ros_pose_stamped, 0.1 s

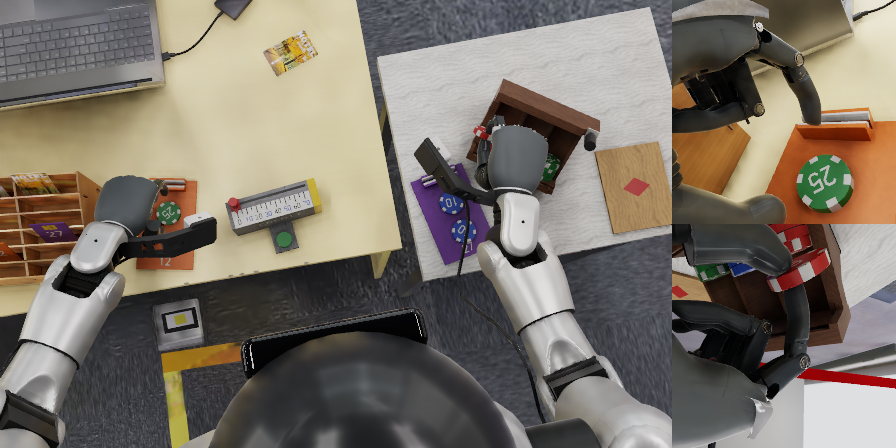R 435 -327 112, 57 -8 -82, 72 -43 55, 6, tips 49 120 92, 41 130 117, 16 103 60, 2 115 66, -20 114 63. L 426 214 52, 2 -1 -100, -95 30 -2, 51, tips 57 -97 113, 46 -164 113, 21 -111 51, 1 -118 56, -19 -119 55. Camera 153 -28 1260, 16 -3 -99, -19 -98 0
right_pose: {position: {x: 0.4351, y: -0.3271, z: 0.1123}, orientation: {x: 0.812, y: 0.499, z: 0.234, w: 0.194}}
right_gripper: {position: 0.0062}
right_thumb: {thumb_x: 0.0485, thumb_y: 0.1201, thumb_z: 0.0921}
right_index: {index_x: 0.0411, index_y: 0.1299, index_z: 0.1167}
right_middle: {middle_x: 0.0158, middle_y: 0.1035, middle_z: 0.0602}
right_ring: {ring_x: 0.0016, ring_y: 0.1152, ring_z: 0.0659}
right_little: {little_x: -0.0199, little_y: 0.1140, little_z: 0.0632}
left_pose: {position: {x: 0.4257, y: 0.2140, z: 0.0520}, orientation: {x: -0.590, y: 0.808, z: -0.010, w: 0.003}}
left_gripper: {position: 0.0514}
left_thumb: {thumb_x: 0.0575, thumb_y: -0.0973, thumb_z: 0.1130}
left_index: {index_x: 0.0463, index_y: -0.1641, index_z: 0.1127}
left_middle: {middle_x: 0.0208, middle_y: -0.1106, middle_z: 0.0506}
left_ring: {ring_x: 0.0013, ring_y: -0.1184, ring_z: 0.0564}
left_little: {little_x: -0.0194, little_y: -0.1192, little_z: 0.0545}

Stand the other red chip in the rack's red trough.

right_pose: {position: {x: 0.4290, y: -0.3507, z: 0.1092}, orientation: {x: 0.832, y: 0.471, z: 0.218, w: 0.198}}
right_gripper: {position: 0.0000}
right_thumb: {thumb_x: 0.0485, thumb_y: 0.1201, thumb_z: 0.0922}
right_index: {index_x: 0.0411, index_y: 0.1296, index_z: 0.1165}
left_pose: {position: {x: 0.4242, y: 0.2130, z: 0.0505}, orientation: {x: -0.589, y: 0.808, z: -0.009, w: 0.002}}
left_gripper: {position: 0.0556}
left_thumb: {thumb_x: 0.0575, thumb_y: -0.0977, thumb_z: 0.1129}
left_index: {index_x: 0.0463, index_y: -0.1638, index_z: 0.1127}
